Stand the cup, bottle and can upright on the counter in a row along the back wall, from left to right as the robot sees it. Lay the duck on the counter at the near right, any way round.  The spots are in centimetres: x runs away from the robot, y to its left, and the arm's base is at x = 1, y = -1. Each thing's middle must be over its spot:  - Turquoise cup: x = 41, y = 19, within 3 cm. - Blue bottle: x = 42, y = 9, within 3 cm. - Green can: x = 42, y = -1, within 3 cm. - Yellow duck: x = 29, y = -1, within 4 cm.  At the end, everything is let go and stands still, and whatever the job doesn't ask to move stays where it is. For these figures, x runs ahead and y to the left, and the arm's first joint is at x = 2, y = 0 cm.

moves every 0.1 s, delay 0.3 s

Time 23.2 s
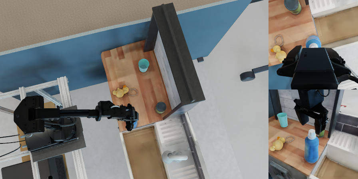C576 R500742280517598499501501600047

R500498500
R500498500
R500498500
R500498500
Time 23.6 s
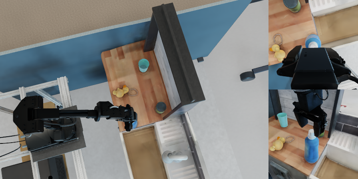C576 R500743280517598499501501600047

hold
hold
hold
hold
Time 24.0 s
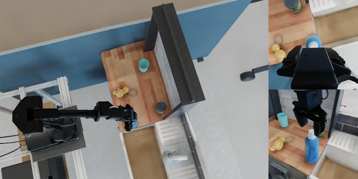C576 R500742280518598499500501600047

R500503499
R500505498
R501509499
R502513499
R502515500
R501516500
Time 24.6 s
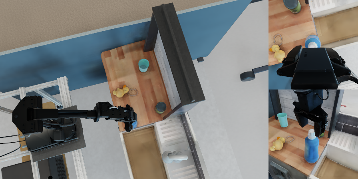C576 R500743280520598499500501600047

R500512500
R500509500
R501506500
R500505500
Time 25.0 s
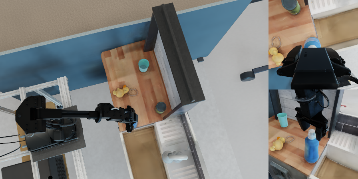C576 R501747280520598499500500600047

R500503500500499501460
R499502500500499501460
R499502501500500501468
R500502500500500500478
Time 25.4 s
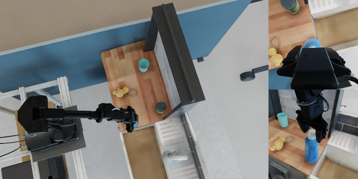C576 R501749280520598500500500600033

R500501500500500500478
R499501500500500501478
R499498500
R500494500
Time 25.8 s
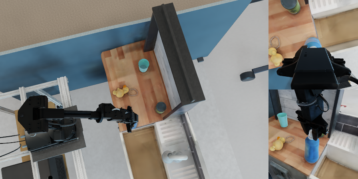C576 R501749280520598500499500600023

R501486500
R500480500
R501482500
R502485500
R501490500
R502493499
R501495499
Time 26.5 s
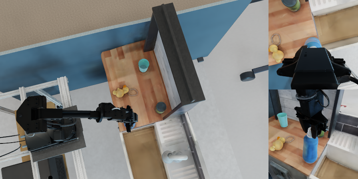C576 R500745280516599500499500600023

R501495500
R501495500
R501495500
R501496500
R500498500
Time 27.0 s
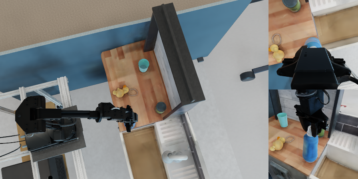C576 R500745280517599500499500600023

hold
hold
hold
R502497503
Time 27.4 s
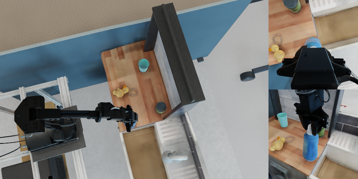C576 R500744280517598500499500600023

R504494506
R511495519500497499490
R515498530500495500490
R510501524500494501490
R509505524499494502490
R513505529499494501490
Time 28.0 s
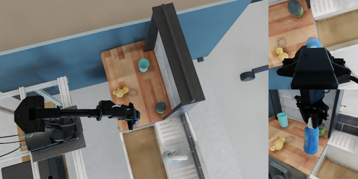C576 R505739285521598502499498600023

R516505535499492501490
R515507536499491502490
R516507536499491501490
R515508535499492501490
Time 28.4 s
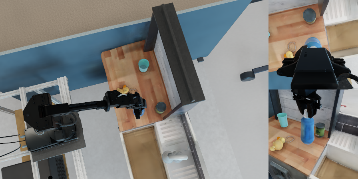C576 R510739295520598503492498600023

R514509536499493501490
R514509534499493501490
R512508531499493501490
R507508522499495502490
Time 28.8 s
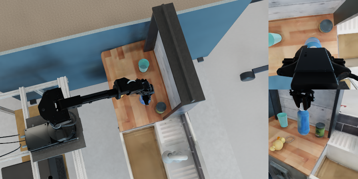C576 R517740308520598505484498599023

R505511516499496502490
R504513514499497501490
R503513513
R502512511499497501490
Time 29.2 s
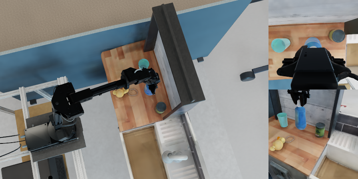C576 R522742316519598506478498597023

R502509510
R501507508
R501508506
R500510504
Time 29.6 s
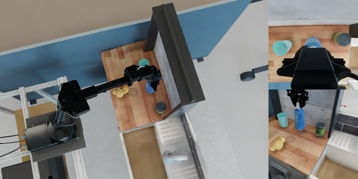C576 R523745319517598506476499597023

R499511503
R499509503
R499506503500498499518
R499505503500498499518
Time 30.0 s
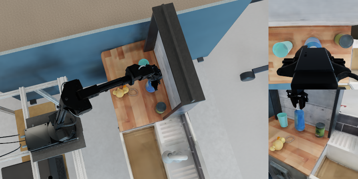C576 R524747320518598506476499597023

R498505503500499500514
R498505503
R498505502
R498503502
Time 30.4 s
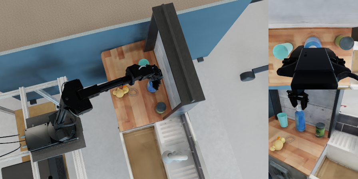C576 R524747320519598506475498597039

R499503502
hold
hold
hold
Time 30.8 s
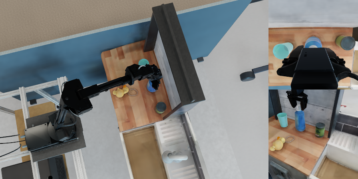C576 R524748321519598507475498597039

hold
R500493500
R500486500
R498479499
R496473499
R489480498500500500500
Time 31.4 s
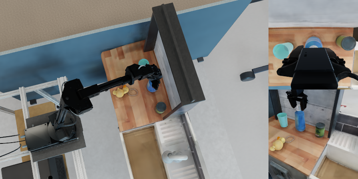C576 R523748321518598506475499597039

R482489497500500500500
R474502495499499502512
R469512494498498504512
R468514494499498504507
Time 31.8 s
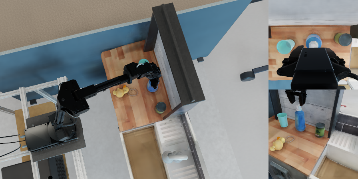C576 R520742320517598506474499597039

R469514495499499503500
R469515495499499504500
R468515496499498504500
R480509498
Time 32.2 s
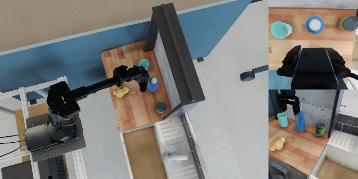C576 R507749317510599503472500596050

R481509498500499502500
R478513497500500502500
R477514496500500503500
R482510498500499503500
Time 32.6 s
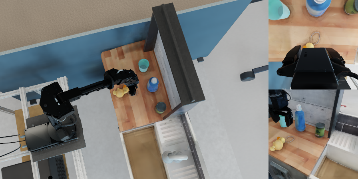C576 R498755316507600501470501595050

R487506499
R491507500
R493507500
R495507500501500501500
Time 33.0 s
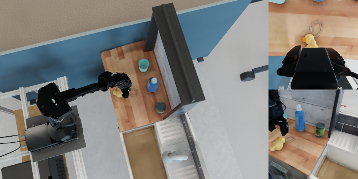C576 R491760314503600499468502595050

R496507500
R496506501500501502500
R495506501
R495507500
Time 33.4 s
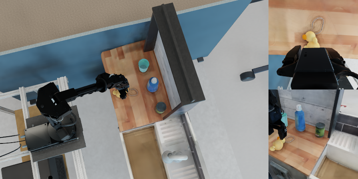C576 R489762314504600501468500595050

R496505500
R498502500
hold
hold
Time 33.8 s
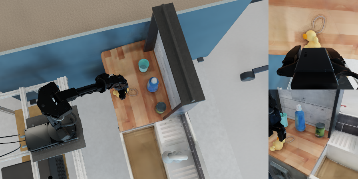C576 R488764314503600501468501595050

hold
R498503501
R497506501
R496510500
R495513500
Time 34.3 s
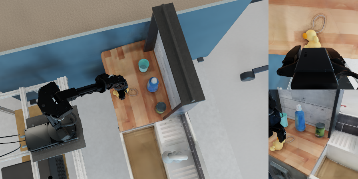C576 R488765314503600501468500595050

R496515500
R498516500
R499516499
R498516499
